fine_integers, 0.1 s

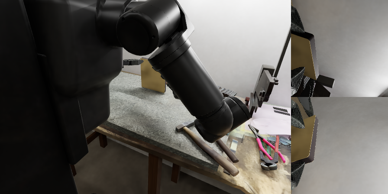R 543 -13 197, 72 69 -2, 66 -70 -25, 65. L 546 111 197, 71 -70 -2, -67 -70 25, 66. Camera -347 -410 537, 76 42 -49, 49 -87 1
54328,-1339,19747,-17991,-4659,-15889,6535,54576,11128,19744,17909,-4798,15867,6633

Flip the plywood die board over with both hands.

53228,-614,19915,-17825,-4739,-15845,6366,53499,10265,19914,17695,-4864,15758,6418
